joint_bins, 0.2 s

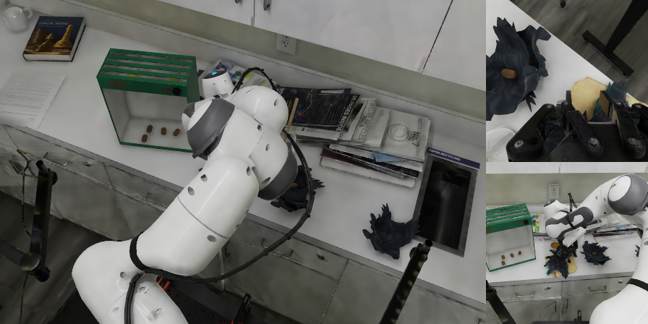R joints -19 59 40 -95 -58 110 5, 563 97 78, -21 -36 -91, -70 70 -12, 47. Camera -135 -285 1227, 52 28 -80, 47 -88 0

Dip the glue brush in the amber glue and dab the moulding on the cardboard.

116 122 131 127 129 150 140 138
